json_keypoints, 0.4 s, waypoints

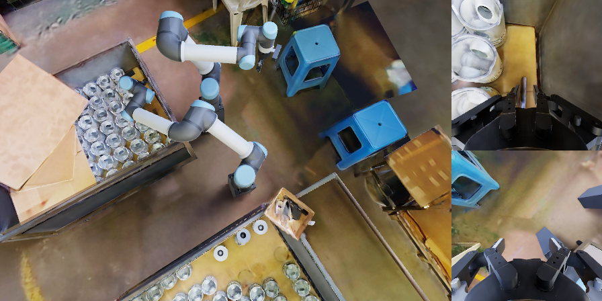R -329 -282 488, 2 1 -100, 68 73 2, 85. L 411 -523 288, -10 -39 -91, -97 -16 18, 28. Camera 173 447 1809, -9 -23 -97, -93 36 0
{"right": {"points": [-331.1, -283.4, 608.3, -364.1, -320.5, 487.1, -292.9, -243.4, 489.6]}, "left": {"points": [423.9, -475.9, 397.8, 388.3, -527.0, 292.5, 434.7, -519.4, 283.9]}}

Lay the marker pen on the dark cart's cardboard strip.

{"left": {"points": [419.4, -447.6, 511.0, 376.5, -489.7, 402.4, 438.0, -479.4, 392.5]}}
